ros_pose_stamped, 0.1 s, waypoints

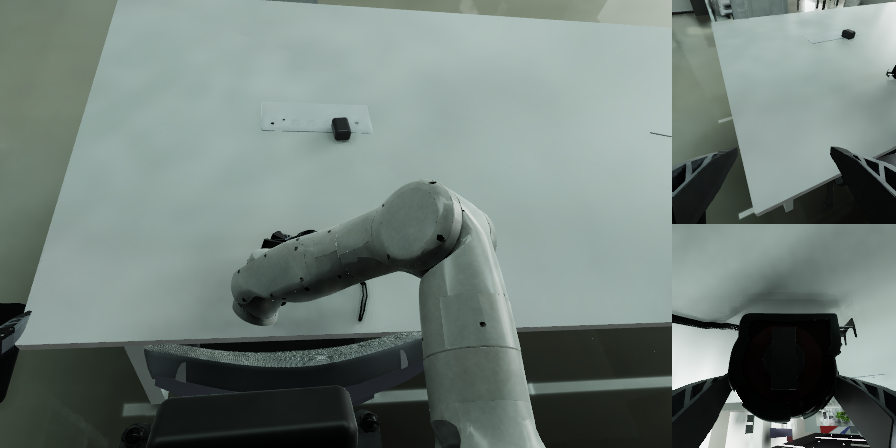R 519 -103 85, 66 -39 -64, 51 86 0, 78. L 351 400 172, 75 -32 -58, -40 -92 -1, 80. Camera -3 -5 913, 57 -15 -81, -8 -99 12
right_pose: {position: {x: 0.5186, y: -0.1034, z: 0.0854}, orientation: {x: 0.239, y: 0.872, z: -0.113, w: 0.411}}
right_gripper: {position: 0.0781}
left_pose: {position: {x: 0.3512, y: 0.4005, z: 0.1718}, orientation: {x: 0.869, y: -0.183, z: 0.452, w: 0.090}}
left_gripper: {position: 0.0796}

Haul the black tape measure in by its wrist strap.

right_pose: {position: {x: 0.5218, y: -0.1003, z: 0.0814}, orientation: {x: 0.239, y: 0.871, z: -0.115, w: 0.413}}
right_gripper: {position: 0.0380}
